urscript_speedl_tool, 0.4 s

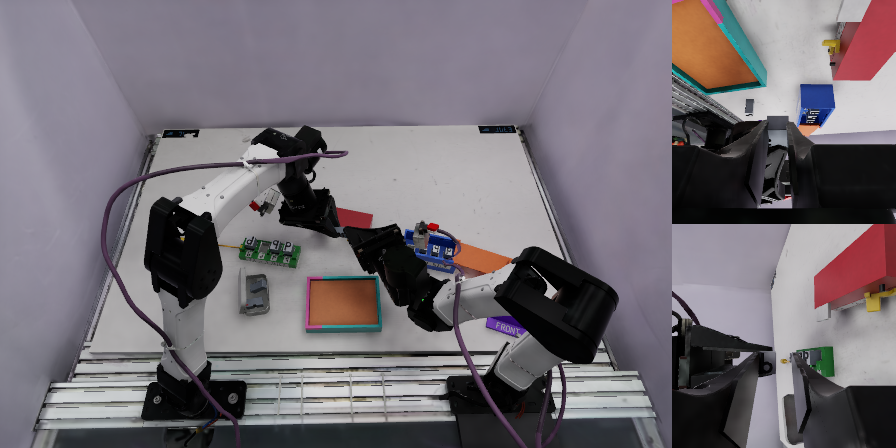R 21 739 477, -34 17 92, 27 96 -8, 29. L -25 735 487, 25 97 -7, 24 0 97, 19. Camera 881, -2 83 56, 100 2 0

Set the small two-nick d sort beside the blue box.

speedl(in_tool([-0.001, 0.000, 0.000, 0.00, 0.00, 0.00]), a=5) # right
rq_move(168) # right
speedl(in_tool([0.000, 0.000, 0.000, 0.00, 0.00, 0.00]), a=5) # left
rq_move(255) # left
